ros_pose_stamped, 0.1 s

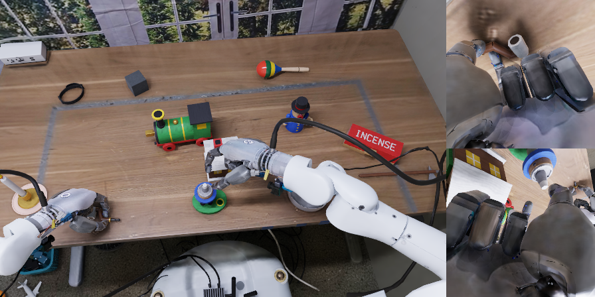R 394 -24 133, -13 54 -83, -99 -13 7, 34, tips -46 -147 227, -43 -191 227, -17 -148 123, 4 -150 118, 19 -160 112. L 380 268 14, -15 -23 -96, 99 1 -15, 8, tips -62 151 219, -63 168 220, -34 144 125, -13 145 122, 3 153 113. Camera 44 12 879, 50 -9 -86, -17 -98 0
right_pose: {position: {x: 0.3938, y: -0.0240, z: 0.1330}, orientation: {x: -0.712, y: 0.639, z: 0.240, w: 0.165}}
right_gripper: {position: 0.0337}
right_thumb: {thumb_x: -0.0459, thumb_y: -0.1475, thumb_z: 0.2268}
right_index: {index_x: -0.0431, index_y: -0.1910, index_z: 0.2275}
right_middle: {middle_x: -0.0166, middle_y: -0.1485, middle_z: 0.1228}
right_ring: {ring_x: 0.0038, ring_y: -0.1498, ring_z: 0.1177}
right_little: {little_x: 0.0190, little_y: -0.1601, little_z: 0.1118}
left_pose: {position: {x: 0.3804, y: 0.2679, z: 0.0136}, orientation: {x: 0.691, y: 0.710, z: -0.133, w: 0.026}}
left_gripper: {position: 0.0078}
left_thumb: {thumb_x: -0.0622, thumb_y: 0.1514, thumb_z: 0.2191}
left_index: {index_x: -0.0635, index_y: 0.1679, index_z: 0.2205}
left_middle: {middle_x: -0.0344, middle_y: 0.1441, middle_z: 0.1245}
left_ring: {ring_x: -0.0127, ring_y: 0.1449, ring_z: 0.1219}
left_little: {little_x: 0.0034, little_y: 0.1526, little_z: 0.1134}

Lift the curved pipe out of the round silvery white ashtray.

right_pose: {position: {x: 0.3937, y: -0.0160, z: 0.1202}, orientation: {x: -0.715, y: 0.636, z: 0.241, w: 0.164}}
right_gripper: {position: 0.0349}
left_pose: {position: {x: 0.3804, y: 0.2679, z: 0.0136}, orientation: {x: 0.691, y: 0.710, z: -0.134, w: 0.027}}
left_gripper: {position: 0.0223}
left_thumb: {thumb_x: -0.0656, thumb_y: 0.1456, thumb_z: 0.2217}
left_index: {index_x: -0.0656, index_y: 0.1728, index_z: 0.2222}
